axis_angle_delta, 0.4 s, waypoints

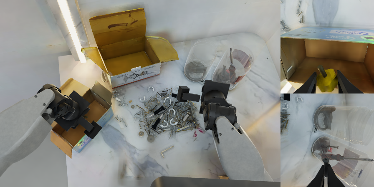R 490 -108 173, 67 -10 -74, 73 -8 67, 4. L 391 300 131, 12 -11 -99, -80 58 -16, 29. Camera 155 96 966, 36 2 -93, 6 -100 0

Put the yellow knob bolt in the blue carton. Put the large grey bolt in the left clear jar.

right position: 4.8 1.0 2.8; rotation: 0.30 -0.61 0.74 3.0; gripper: 0.0
left position: 0.2 0.2 0.3; rotation: -0.08 -0.99 -0.10 0.7; gripper: 2.5
